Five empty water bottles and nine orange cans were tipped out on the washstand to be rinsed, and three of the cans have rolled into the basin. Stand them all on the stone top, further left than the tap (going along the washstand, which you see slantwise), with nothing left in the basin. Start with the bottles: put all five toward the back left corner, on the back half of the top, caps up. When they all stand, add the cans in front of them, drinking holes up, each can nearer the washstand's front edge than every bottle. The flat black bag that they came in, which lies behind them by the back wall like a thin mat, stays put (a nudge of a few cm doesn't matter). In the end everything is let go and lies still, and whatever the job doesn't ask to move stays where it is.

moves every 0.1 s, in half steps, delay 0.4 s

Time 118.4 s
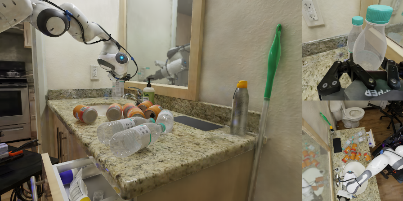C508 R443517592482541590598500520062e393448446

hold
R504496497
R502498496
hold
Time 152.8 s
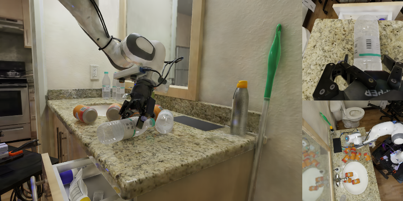C508 R484547394474582449430521569082e403433394

R496502496501500498460
R495502497501500498460
R495502497500500500460
R494486499
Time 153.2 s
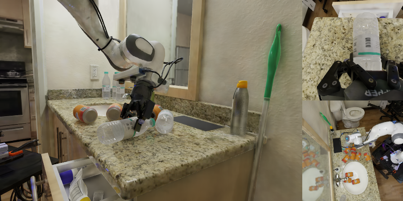C508 R485548394475582449431522569063e403433394

R493470501
R486438506503498499490
R478408509505496498490
R453386510513488497490
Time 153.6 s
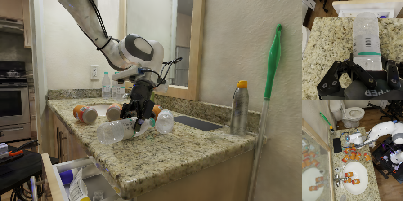C508 R484548394476583449431523569063e402432394

R428374511521482497490
R407374507527478496490
R394374501529476496490
R389376498528474494490
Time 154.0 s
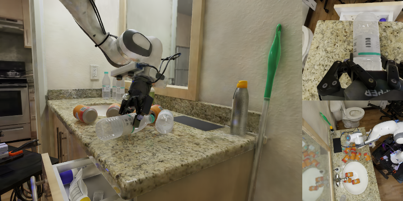C508 R484545394477583449431523569063e400429393

R386378499528472494490
R396386502524474492490
R407394502521476493490
R436422506514480494490
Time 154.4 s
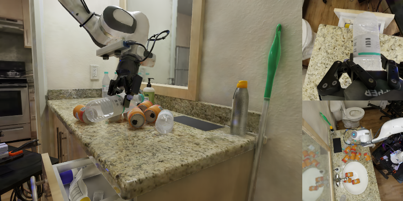C508 R474527395485590459426517565063e381413392

R464450509509486496490
R485472512505490498490
R499484515506492501490
R507486517508492502490
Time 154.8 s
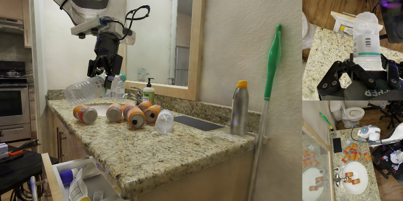C508 R460514394491595469420512559063e359401398

R512484517508492502490
R512482515506494501490
R511482510
R510486507
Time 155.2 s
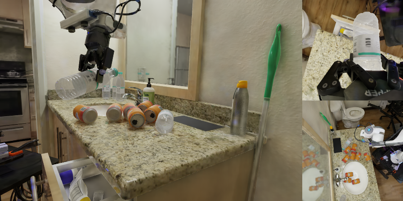C508 R456511393493595469419513557063e350399402

R504492504
R499496502
R496500500
R495502502
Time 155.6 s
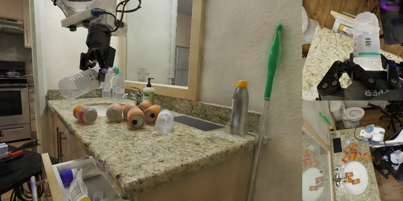C508 R457509395495596471418512555063e350399402

R497502501
hold
hold
hold
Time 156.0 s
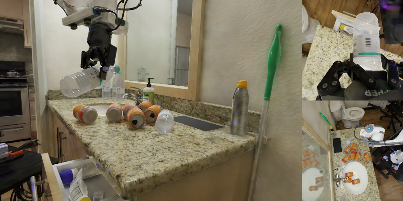C508 R457508395495596472417512555063e350399402

hold
hold
hold
R509504518502498496490e504500500
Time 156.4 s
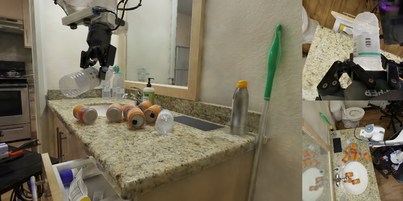C508 R457508395494596471417511555063e350399402

R528508564508490493490e514502498
R557512636519478485490e528506498
R581516726531466478490e547510499
R589514813543454472490e565516504
R565512745535466480490e556514504
R548506791542462479490e568520512
R528498850555458476490e580528524
R519498778545468482490e565524522
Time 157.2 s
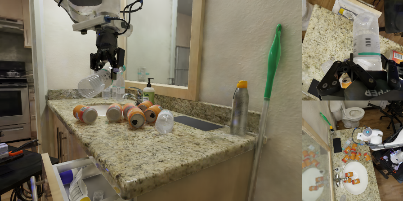C508 R464509416504598481412512547063e353400402

R478488838553462484490e575534538
R483492724538476490490e554526527
R446478799552472490490e563536548
R460484713538480492490e546528537
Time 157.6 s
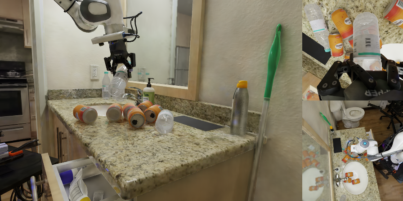C508 R470509463517598505406515530063e361403405

R411470789553474493490e554542561
R432480706538482495490e540532545
R380466764550478498490e544544569
R415478686536484500490e534536553
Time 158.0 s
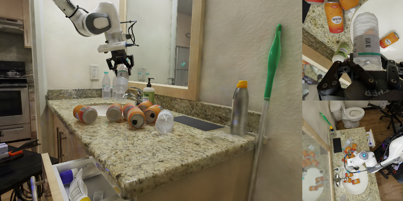C508 R464506505519593530403514518063e369406410

R367466733547482504490e533548577
R326460753553482506490e527558594
R361470696543486504490e521548578
R338472694543488508490e514556588
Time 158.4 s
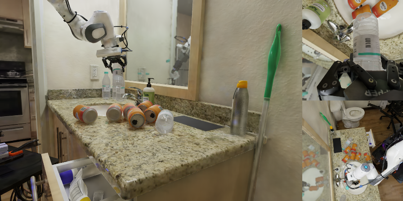C508 R449501541516584552401513510063e375411418

R341474673541492512490e507558589
R339474661540494514490e500560589
R354482635535496511490e494554582
R398492592524498505490e494542562
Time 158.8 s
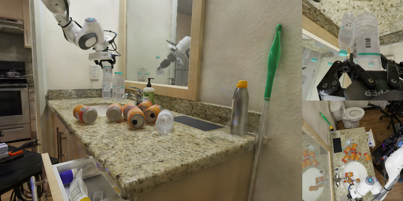C508 R427495571509572569400508504063e377416428

R452500552515500501490e497528537
R490502524507502499490
R508500511
R506498505
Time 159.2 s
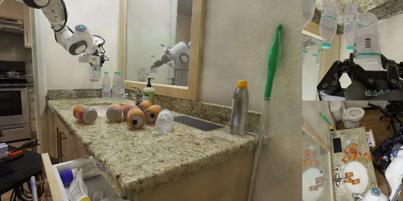C508 R399490596500557582400500500063e377423440

hold
R497504501
R497504501
R497504501
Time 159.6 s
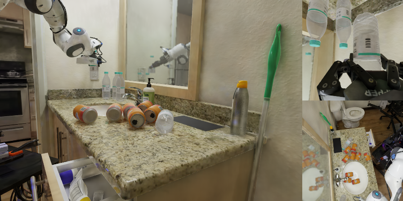C508 R396490601499553585400497500063e377426443

R497504501
hold
hold
hold
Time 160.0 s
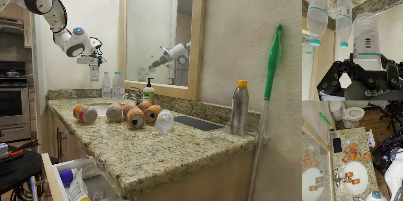C508 R396490601499553585400499500063e377426444

hold
hold
hold
hold
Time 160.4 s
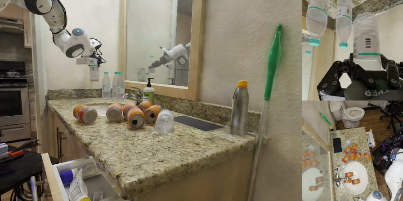C508 R395491601500553585400499500062e376427444

R499528506
R499556515
R499554515
R499570524
R502576532
R503568533
R505574538
R505580543
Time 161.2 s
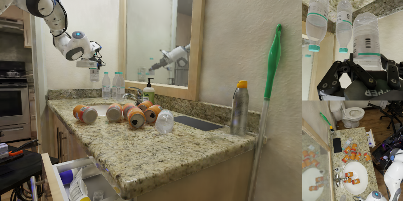C508 R396495601500553584400499501062e377428446

R504568540
R505572543
R505574543
R506566537
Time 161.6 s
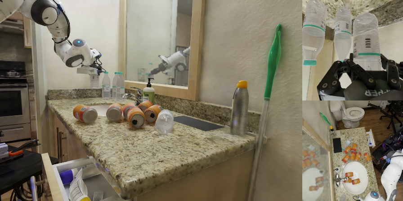C508 R395508604500554584400499501062e379436451

R506560532
R508544524
R508532520
R507520517
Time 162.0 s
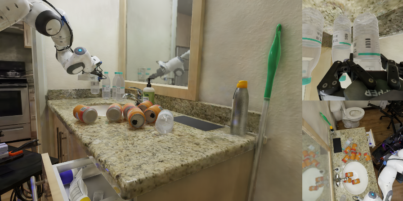C508 R395519607500554584400499501062e380444456

R504514515
R502506514
R501502512
R501498512
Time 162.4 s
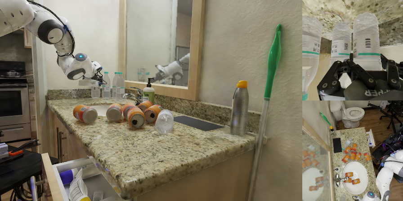C508 R395527609500554584400499501062e381451458

R501498512
R501498512
R502500510
R500500509503498499516
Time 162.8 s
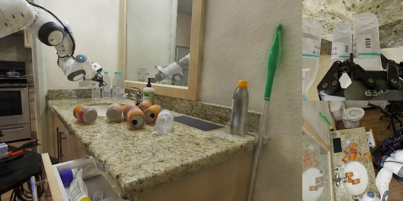C508 R396528609500554584400499501062e381452459

R499500506502500501516
R500498504501500503516
R499498502501502503511
R499484488
R499472475
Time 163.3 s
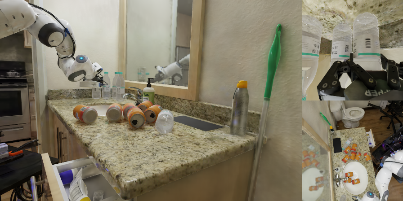C508 R396528610500553585400501500065e382453459

R498444450494500499505
R498422425487498498505
R497398400471498495500
R493386380457498492500
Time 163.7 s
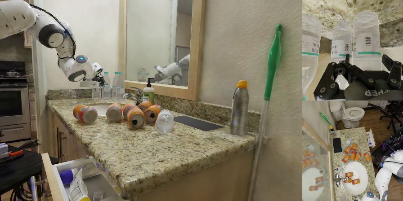C508 R396527611501552585400500500079e382453459

R496382366445500488500
R500408384455504491500
R503406378457508492500
R504412372454508493500
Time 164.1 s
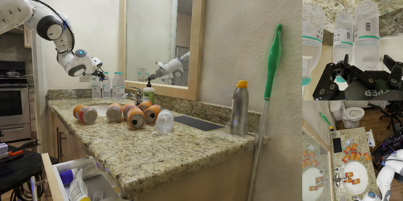C508 R396517608500554584400502499083e380444456

R508410365449506490500
R507406369450506488500
R505406375454506490500
R504440403467508495500
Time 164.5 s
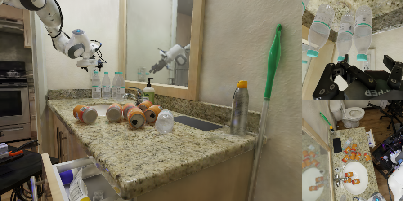C508 R395502600502567574400508496083e366425449

R503472432479506498500
R503500454488506501500
R504516466490504502500
R505516469492504503500
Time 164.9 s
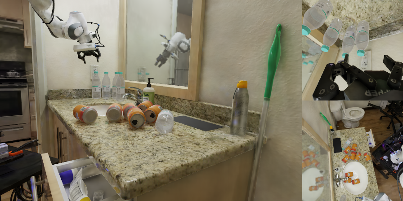C508 R396488587508581557401514494083e356413440

R504514470492504503500
R501508476495504502500
R498502481
R496496485
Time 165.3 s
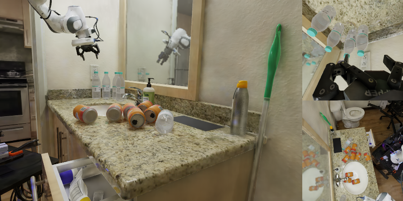C508 R396482582510585553401515494083e353411437

R495494488
R497494492
R497496496
hold
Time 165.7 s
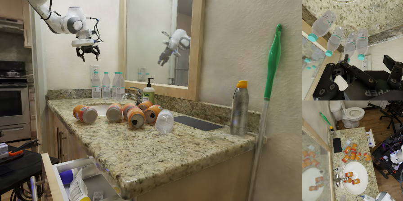C508 R396485579510586550401514495083e353410436

hold
R503502504
R503502504
R502502505
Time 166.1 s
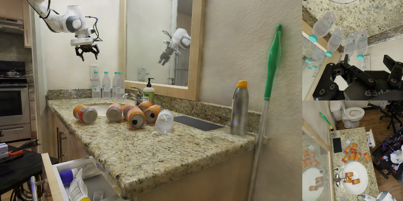C508 R396484578510586549401514495083e352409435

R502502505
R500502504
R502502505
R502502505
R528510494498500499500e508504506
R602536462488504496500e524512510
R706574407476510495500e548522515
R684566418478508495500e546522516
R753588366469510495500e568534521
R673560410479504498500e551528519
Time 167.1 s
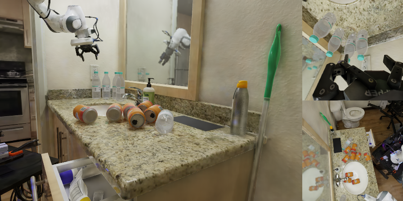C508 R396484577510586549401514496083e352409435

R739582336466506501500e572540518
R668558383476502504500e555532516
R733580290463506506500e579544513
R664558352477502506500e559536512
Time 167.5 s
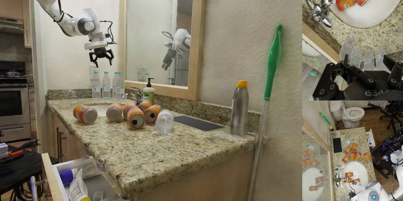C508 R429496559517592535402517502083e359411435

R710574256465506512500e580548505
R644552330477502511500e562540506
R671558241468504515500e578550497
R615538325480500512500e558540500
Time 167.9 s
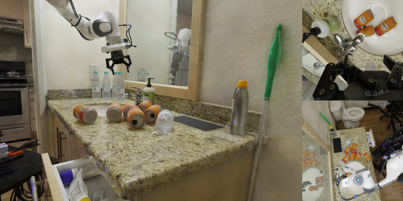C508 R460507530519597517402518505083e367415436

R628538246472504520500e572550491
R618530199470504523500e580556484
R588522271478502521500e564548489
R573516270481502520500e564548483
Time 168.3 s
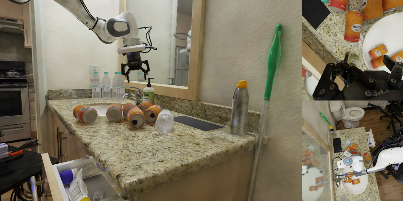C508 R486516493515599498401515508083e376420435

R549508310484500519500e555546488
R533504358487498516500e544540493
R525504428496496512500e532532498
R519506485501494507500
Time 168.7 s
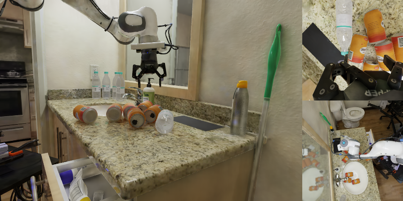C508 R501519448505598481401507512083e385424431

R513508518504494504500
R512508526505494503500
R511508523505494503500
R510508521505494503500
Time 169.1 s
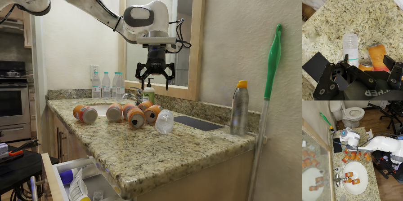C508 R505519423498596472401502514083e390427429

R508506515505496503500
R507504508
R506502501
R504500496
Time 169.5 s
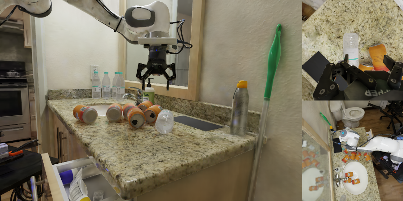C508 R506519424497596472401501513083e391429430

R502500496
R499498497
hold
hold
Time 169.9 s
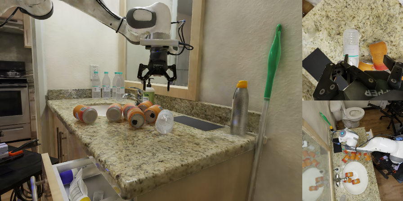C508 R507520426497596474401500512083e392430430

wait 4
R510528503
R523554503
R524556501
R539572497
R550580498
R554574500
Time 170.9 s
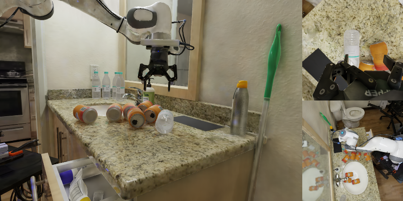C508 R507520425497597474401500512083e392430430

R552584499498498495500
R551590497498496495500
R544576497498496495500
R536570496500498496500
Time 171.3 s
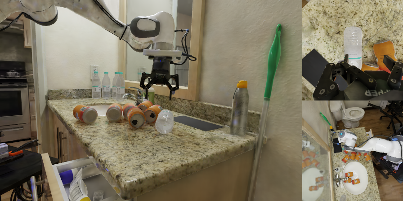C508 R509530426494597475401497513083e397437431

R527562496
R522548496501498494500
R520538496501498494500
R518524500501498494500
